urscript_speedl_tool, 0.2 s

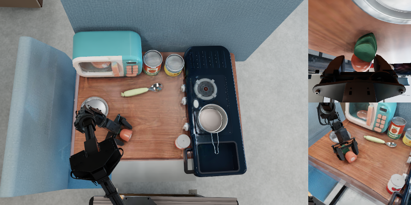R -44 885 126, 72 61 -33, 42 1 91, 51. Camera 911, 6 96 26, 100 -6 0

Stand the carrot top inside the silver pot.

speedl(in_tool([-0.002, 0.002, -0.001, 0.00, 0.00, 0.00]), a=5)
rq_move(0)
